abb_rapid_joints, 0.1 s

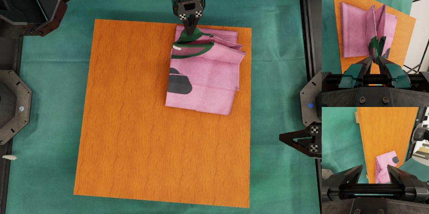R joints 59 -40 49 -39 69 -13, -103 -256 216, 10 63 -77, 9 76 64, 64. L joints 29 45 -53 -36 103 16, 147 -56 198, -56 -18 -81, -82 -5 58, 11. Camera -142 -4 782, 19 2 -98, 1 -100 -2
T_ROB_R: MoveAbsJ [58.8,-40.2,49.3,-38.9,68.9,-13.4], vmax, fine, tool0;
T_ROB_R: g_MoveTo 64.1;
T_ROB_L: MoveAbsJ [29.4,45.3,-52.9,-36.3,102.9,16.0], vmax, fine, tool0;
T_ROB_L: g_MoveTo 11.4;

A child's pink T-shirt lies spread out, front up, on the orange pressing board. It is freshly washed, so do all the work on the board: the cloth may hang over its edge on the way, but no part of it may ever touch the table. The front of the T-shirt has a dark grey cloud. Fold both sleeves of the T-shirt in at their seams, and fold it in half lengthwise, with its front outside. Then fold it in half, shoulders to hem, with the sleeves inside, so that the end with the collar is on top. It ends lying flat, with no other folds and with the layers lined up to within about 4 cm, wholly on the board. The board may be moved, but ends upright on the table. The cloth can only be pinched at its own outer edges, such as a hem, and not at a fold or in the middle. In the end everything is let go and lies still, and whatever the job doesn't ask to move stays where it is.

T_ROB_R: g_MoveTo 64.6;
T_ROB_L: MoveAbsJ [30.4,51.5,-56.9,-36.4,103.9,15.8], vmax, fine, tool0;
T_ROB_L: g_MoveTo 0.0;
